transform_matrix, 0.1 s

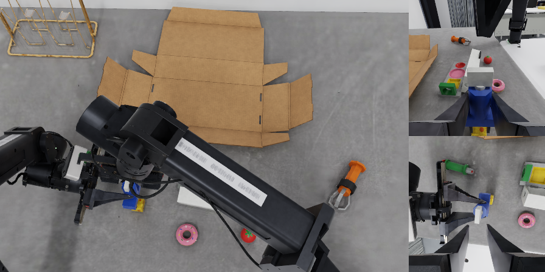R 251 124 198, 12 26 -96, -5 -96 -27, 23. L 258 140 114, -11 -96 -26, -99 12 -2, 26. Camera 1 -3 853, 45 -1 -89, 1 -100 1
right matrix: 0.992 -0.051 0.119 0.251 -0.081 -0.963 0.258 0.124 0.102 -0.265 -0.959 0.198; gripper: 0.023
left matrix: -0.049 -0.992 -0.112 0.258 -0.257 0.121 -0.959 0.140 0.965 -0.018 -0.261 0.114; gripper: 0.026

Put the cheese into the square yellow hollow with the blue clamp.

right matrix: 0.989 -0.088 0.122 0.254 -0.115 -0.965 0.237 0.128 0.097 -0.249 -0.964 0.187; gripper: 0.024
left matrix: -0.040 -0.994 -0.105 0.259 -0.231 0.112 -0.966 0.139 0.972 -0.014 -0.234 0.119; gripper: 0.000
